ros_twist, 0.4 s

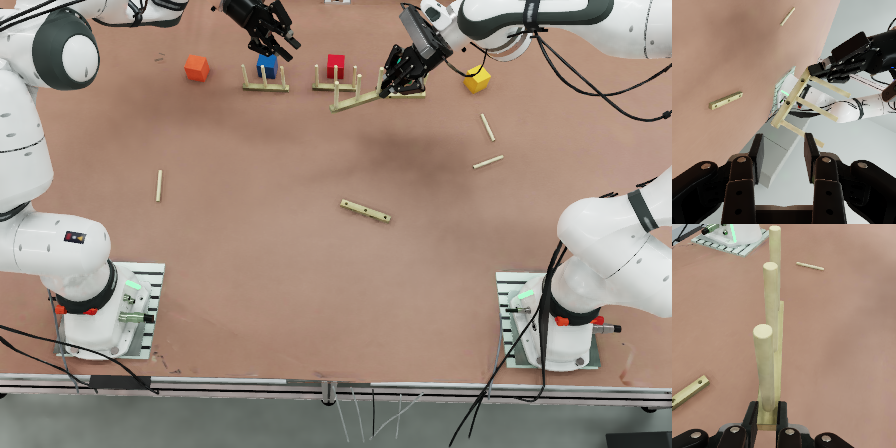R 442 -112 235, -28 69 -67, 92 39 1, 17. L 513 104 280, -53 -76 -36, 15 -50 85, 37. Camera -315 0 1169, 40 -1 -91, 2 -100 2

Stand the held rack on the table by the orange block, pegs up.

right_twist: {linear: {x: 0.033, y: 0.015, z: -0.022}, angular: {x: -0.01, y: 0.00, z: -0.34}}
right_gripper: {position: 0.000}
left_twist: {linear: {x: 0.006, y: 0.028, z: -0.012}, angular: {x: -0.15, y: -0.66, z: -0.21}}
left_gripper: {position: 0.043}
